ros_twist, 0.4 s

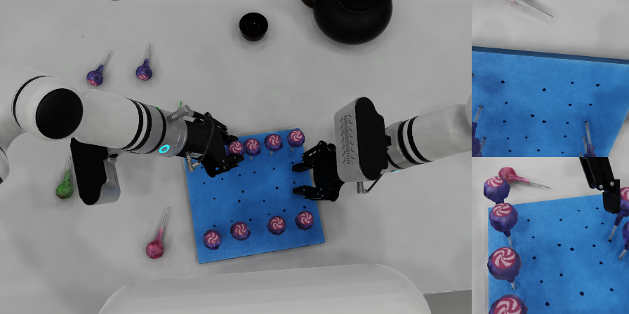R 317 -101 24, 6 58 -81, 100 -10 1, 31. L 353 3 82, 11 -57 -81, 98 19 0, 23. Camera 103 20 774, 33 -3 -94, -8 -100 0

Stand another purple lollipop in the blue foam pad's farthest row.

right_twist: {linear: {x: 0.000, y: 0.000, z: 0.000}, angular: {x: 0.00, y: 0.00, z: 0.00}}
right_gripper: {position: 0.031}
left_twist: {linear: {x: 0.001, y: 0.000, z: -0.005}, angular: {x: 0.00, y: 0.00, z: 0.00}}
left_gripper: {position: 0.012}
